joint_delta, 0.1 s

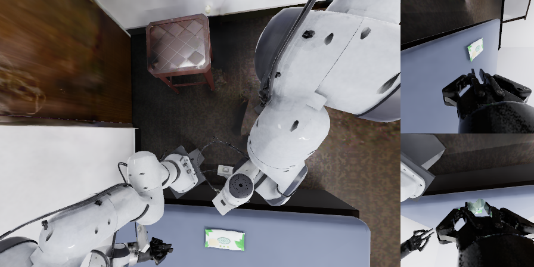R joints 74 20 42 -141 8 183 -38, -278 170 180, -37 32 -87, -66 -75 1, 53. L joints 63 6 58 -153 65 130 -60, -327 582 178, -63 -44 -64, -54 -35 77, 21. Camera 3 3 945, 7 14 -99, -57 -80 -16

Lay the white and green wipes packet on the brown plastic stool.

R621527416541498515530460 L530564500513478549505506
